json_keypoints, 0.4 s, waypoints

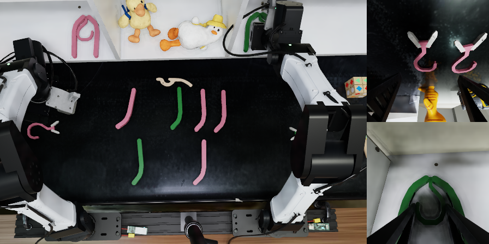R 527 -252 110, 70 3 -72, 0 -100 -4, 46. L 339 379 48, 2 33 -94, -99 15 3, 91. Camera 67 -9 891, 24 -2 -97, -2 -100 1
{"right": {"points": [443.9, -255.2, 196.5, 527.3, -218.7, 111.7, 527.4, -284.8, 109.0]}, "left": {"points": [336.5, 339.1, 161.3, 284.0, 387.2, 49.8, 394.1, 370.3, 46.3]}}

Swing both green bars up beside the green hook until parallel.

{"right": {"points": [442.6, -254.9, 195.4, 526.0, -210.7, 110.8, 526.0, -292.2, 107.5]}, "left": {"points": [338.1, 346.4, 151.1, 297.9, 392.0, 39.0, 383.2, 379.9, 36.6]}}
